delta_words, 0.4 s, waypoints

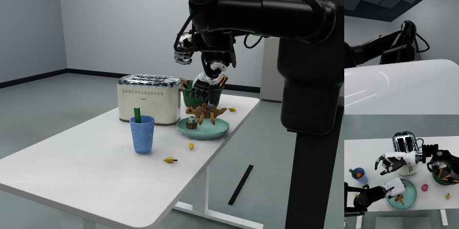R 69 121 1093, 18 -27 -95, -93 26 -25, 33, tips -45 121 184, -47 174 203, -49 123 148, -68 130 137, -88 137 128. L 131 347 1136, 18 98 0, -7 2 100, 10, tips 37 118 189, 39 166 199, 43 125 148, 65 130 141, 85 134 133. Camera 403, 0 31 95, 100 0 0

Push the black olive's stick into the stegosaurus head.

R right 1 tipaway 0 open 6t500500500i500500500 L left 1 down 15 tipaway 0 close 10t500500500i500500500
